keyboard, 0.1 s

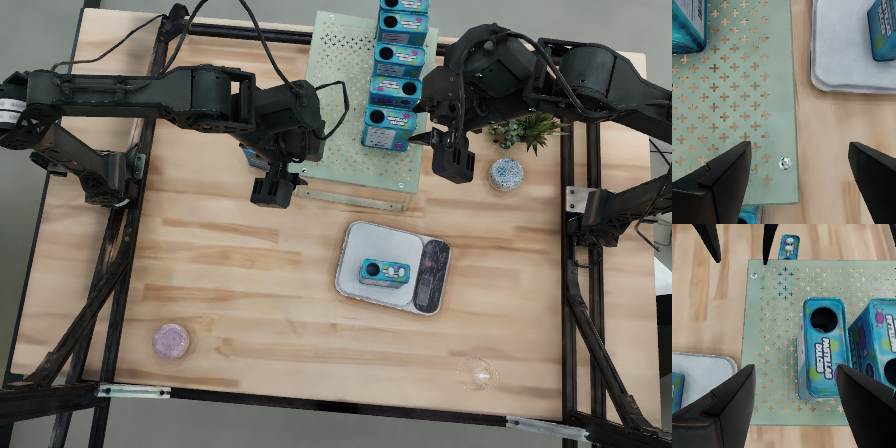R 128 708 299, -62 78 10, 15 0 99, 43. L -43 807 268, 46 88 -9, -18 0 -98, 53. Camera 1010, 1 98 21, 100 -1 0

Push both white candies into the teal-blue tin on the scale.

R> x1 L> a19 f12 w17 e1
